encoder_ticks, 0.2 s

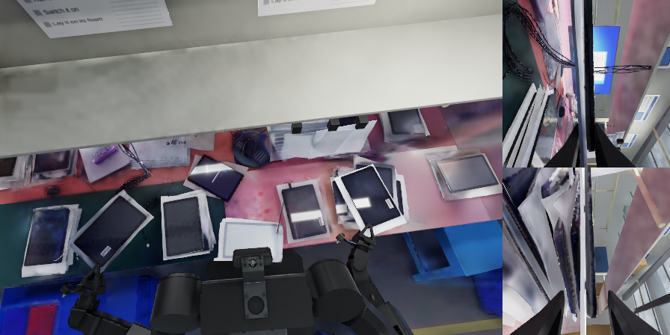R joints 45 38 0 -95 55 -41 33, 199 -488 135, 87 -49 1, -1 0 100, 39. L joints -28 -21 70 79 123 -1 -80, 129 589 200, 98 -22 -1, 1 1 100, 12. Camera 65 -3 1262, 37 -2 -93, -8 -100 -1
2557,2477,2044,963,2675,1582,2421,39,1725,1805,2843,2950,3452,2041,1139,12

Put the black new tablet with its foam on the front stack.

2560,2484,2043,962,2672,1585,2422,39,1725,1805,2843,2950,3452,2041,1139,0
